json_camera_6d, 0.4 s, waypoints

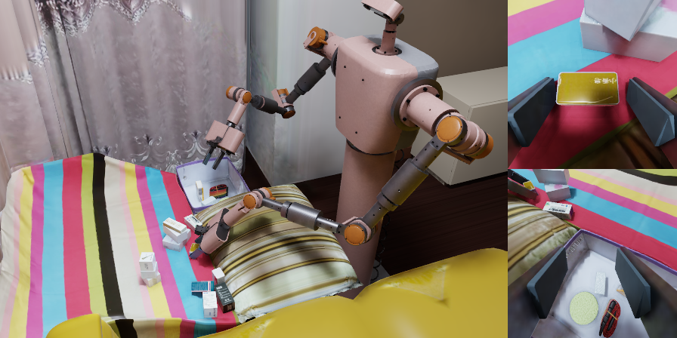R -166 -21 1780, -46 88 -5, -76 -37 53, 42. L -193 267 1566, -63 58 51, 15 -56 82, 63. Camera 1122, 0 -83 -56
{"right": {"position": [-0.166, -0.021, 1.780], "rotation": [-0.448, -0.287, -0.847, -0.764, -0.368, 0.529], "gripper": 0.042}, "left": {"position": [-0.193, 0.267, 1.566], "rotation": [-0.759, -0.592, -0.271, 0.145, -0.559, 0.816], "gripper": 0.063}}

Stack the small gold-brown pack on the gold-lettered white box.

{"right": {"position": [-0.164, -0.018, 1.778], "rotation": [-0.454, -0.285, -0.844, -0.766, -0.359, 0.533], "gripper": 0.041}, "left": {"position": [-0.193, 0.267, 1.566], "rotation": [-0.759, -0.592, -0.271, 0.145, -0.559, 0.816], "gripper": 0.051}}
